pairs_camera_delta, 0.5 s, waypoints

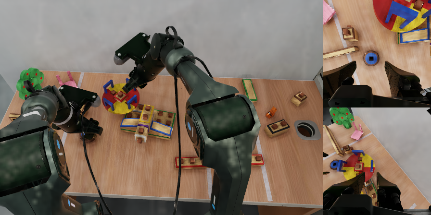R -72 -82 774, -39 25 88, 62 -64 46, 27. L -233 67 758, 8 37 93, 95 26 -19, 74. Camera 712, 0 -58 -81

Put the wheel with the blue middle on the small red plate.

R: position x=+0 y=+0 z=+0 grip=+1 | L: position x=+3 y=+15 z=+37 rotation rx=-0.1 ry=+0.0 rz=+0.0 grip=-1
